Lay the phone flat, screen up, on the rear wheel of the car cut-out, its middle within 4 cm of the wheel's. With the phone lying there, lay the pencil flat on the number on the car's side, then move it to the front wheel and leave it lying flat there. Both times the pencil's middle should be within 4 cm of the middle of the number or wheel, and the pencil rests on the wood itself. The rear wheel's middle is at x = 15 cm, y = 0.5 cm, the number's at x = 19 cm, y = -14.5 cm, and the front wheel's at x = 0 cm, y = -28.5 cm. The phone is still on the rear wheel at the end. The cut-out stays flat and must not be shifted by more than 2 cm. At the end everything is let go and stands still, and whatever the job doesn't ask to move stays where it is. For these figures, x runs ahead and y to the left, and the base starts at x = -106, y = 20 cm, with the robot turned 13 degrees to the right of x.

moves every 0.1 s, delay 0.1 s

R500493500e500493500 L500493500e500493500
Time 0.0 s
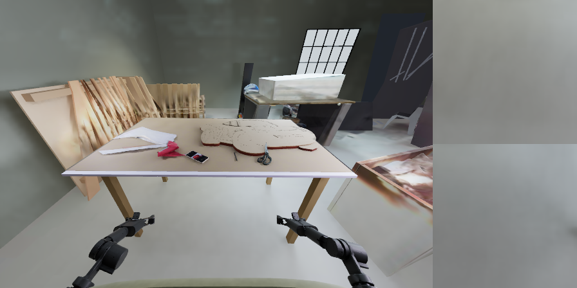C530 R602699376498567574600504499079e606642241 L395697376498565576600501502078e393642240 E500530

R503487500e502486500 L501482503e500486501
R504483500e502482500 L501478503e500482501
R503482500e501482500 L501479502e500482501
R502482500e501482500 L501480502e501482500
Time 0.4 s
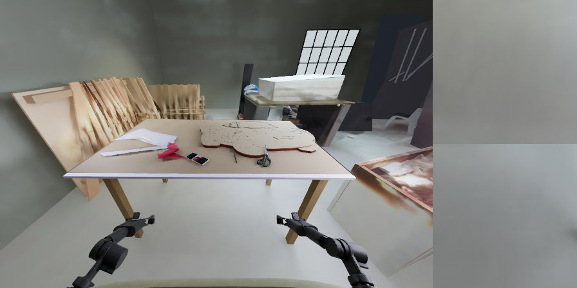C530 R602699376498567575600504499079e606643241 L395697376498565576600501502078e393643240 E500530

R502482500e501482500 L501480502e501482501
R503483500e501482500 L501480501e500482500
R503483500e501482500 L501480501e500482500
R502483500e501481500 L501481501e500482500
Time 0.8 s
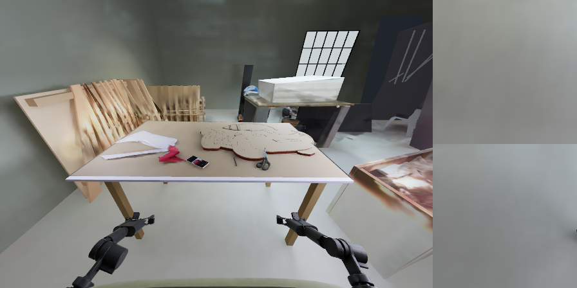C530 R602699376498567575600504499079e606643241 L395697376498565576600501502078e393643240 E500530

R502483500e501481500 L500481501e500482500
R502482500e501482500 L500480501e500482500
R502482500e501482500 L501481501e500482500
R502483500e501482500 L501481501e500482501
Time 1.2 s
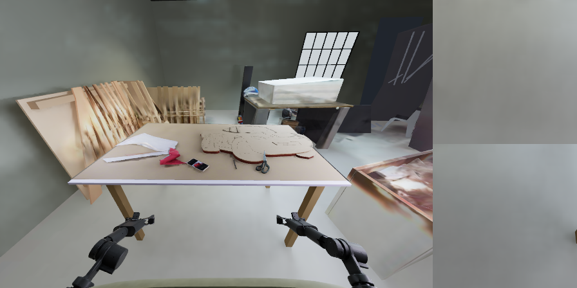C530 R602699376498567575600504499079e606643241 L395697376498565576600501502078e393643240 E500530

R502483500e501482500 L500480501e500482500
R502482500e501482500 L500480501e500482501
R503482500e501482500 L501481501e500482501
R503483500e501482500 L501481501e500482501
